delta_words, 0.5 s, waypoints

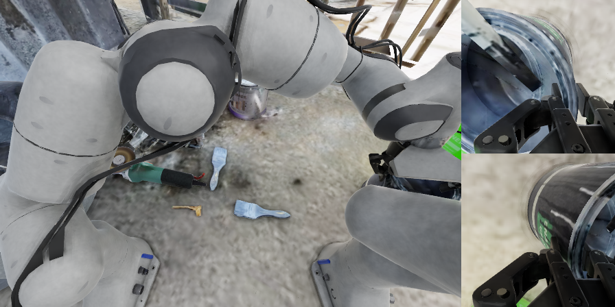R 574 545 256, -30 95 13, -88 -32 35, 25. L 424 543 294, 16 99 -4, -96 17 21, 23. Camera 701, -1 82 57, 100 1 0

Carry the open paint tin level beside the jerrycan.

R left 3 down 10 away 5 tipnear 1 tipright 1 close 25 L left 5 down 20 away 8 tipright 1 close 23
